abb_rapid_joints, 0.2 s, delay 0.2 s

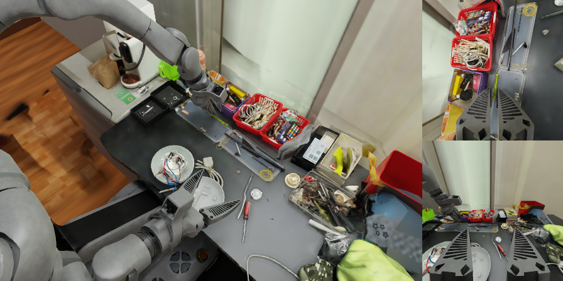R joints -144 3 10 -167 4 -24 8, 351 -259 239, 93 2 -37, 2 -100 2, 119. L joints -38 -4 154 -70 -99 23 -14, 644 20 69, 33 -12 -94, -93 -19 -31, 17. Camera 93 -467 955, 41 38 -83, 69 -72 1
T_ROB_R: MoveAbsJ [-144.3,3.1,9.6,-167.0,4.4,-24.3,7.8], vmax, fine, tool0;
T_ROB_R: g_MoveTo 118.8;
T_ROB_L: MoveAbsJ [-37.7,-4.3,154.1,-69.6,-98.8,22.8,-13.8], vmax, fine, tool0;
T_ROB_L: g_MoveTo 17.2;

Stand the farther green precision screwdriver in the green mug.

T_ROB_R: g_MoveTo 118.7;
T_ROB_L: MoveAbsJ [-34.4,-6.6,155.5,-63.7,-94.7,20.9,-19.3], vmax, fine, tool0;
T_ROB_L: g_MoveTo 17.0;
